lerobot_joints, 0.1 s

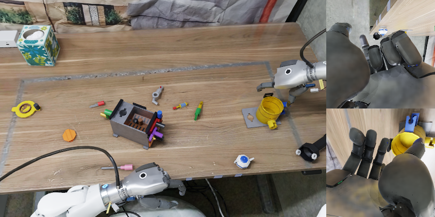R joints 5 -66 -62 -54 -91 64 -34, 556 -438 115, -16 14 -98, 65 76 0, 88, tips -60 111 239, -57 223 238, -92 134 186, -105 129 163, -107 127 139. L joints 64 39 35 -99 53 -46 13, 236 -73 65, -7 -63 -77, 70 -58 41, 22, tips -70 145 218, -69 178 218, -36 153 135, -15 153 131, 1 157 123. Camera 23 -17 876, 55 -3 -84, -5 -100 0
{"right_j1.pos": 4.6, "right_j2.pos": -65.7, "right_j3.pos": -61.8, "right_j4.pos": -53.5, "right_j5.pos": -91.1, "right_j6.pos": 63.6, "right_j7.pos": -33.6, "right_grip.pos": 93, "right_thumb_x.pos": -59.8, "right_thumb_y.pos": 111.0, "right_thumb_z.pos": 239.3, "right_index_x.pos": -57.4, "right_index_y.pos": 223.1, "right_index_z.pos": 238.0, "right_middle_x.pos": -91.8, "right_middle_y.pos": 134.0, "right_middle_z.pos": 185.8, "right_ring_x.pos": -105.1, "right_ring_y.pos": 129.3, "right_ring_z.pos": 162.5, "right_little_x.pos": -107.3, "right_little_y.pos": 127.3, "right_little_z.pos": 139.0, "left_j1.pos": 63.8, "left_j2.pos": 38.9, "left_j3.pos": 35.3, "left_j4.pos": -99.0, "left_j5.pos": 52.5, "left_j6.pos": -45.8, "left_j7.pos": 13.4, "left_grip.pos": 23, "left_thumb_x.pos": -69.8, "left_thumb_y.pos": 144.9, "left_thumb_z.pos": 218.0, "left_index_x.pos": -68.5, "left_index_y.pos": 177.6, "left_index_z.pos": 218.4, "left_middle_x.pos": -35.6, "left_middle_y.pos": 153.0, "left_middle_z.pos": 135.1, "left_ring_x.pos": -15.1, "left_ring_y.pos": 153.5, "left_ring_z.pos": 130.7, "left_little_x.pos": 1.2, "left_little_y.pos": 157.3, "left_little_z.pos": 123.1}

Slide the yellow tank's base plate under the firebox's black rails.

{"right_j1.pos": 5.7, "right_j2.pos": -64.2, "right_j3.pos": -63.4, "right_j4.pos": -50.1, "right_j5.pos": -93.6, "right_j6.pos": 64.5, "right_j7.pos": -37.1, "right_grip.pos": 96, "right_thumb_x.pos": -59.9, "right_thumb_y.pos": 111.2, "right_thumb_z.pos": 239.3, "right_index_x.pos": -57.6, "right_index_y.pos": 222.9, "right_index_z.pos": 238.1, "right_middle_x.pos": -91.8, "right_middle_y.pos": 134.0, "right_middle_z.pos": 185.8, "right_ring_x.pos": -105.0, "right_ring_y.pos": 129.3, "right_ring_z.pos": 162.4, "right_little_x.pos": -107.3, "right_little_y.pos": 127.3, "right_little_z.pos": 139.0, "left_j1.pos": 63.8, "left_j2.pos": 38.9, "left_j3.pos": 35.3, "left_j4.pos": -99.0, "left_j5.pos": 52.5, "left_j6.pos": -45.8, "left_j7.pos": 13.4, "left_grip.pos": 24, "left_thumb_x.pos": -69.9, "left_thumb_y.pos": 145.1, "left_thumb_z.pos": 218.0, "left_index_x.pos": -68.4, "left_index_y.pos": 177.2, "left_index_z.pos": 218.3, "left_middle_x.pos": -35.6, "left_middle_y.pos": 153.1, "left_middle_z.pos": 134.9, "left_ring_x.pos": -15.1, "left_ring_y.pos": 153.5, "left_ring_z.pos": 130.7, "left_little_x.pos": 1.2, "left_little_y.pos": 157.2, "left_little_z.pos": 123.2}
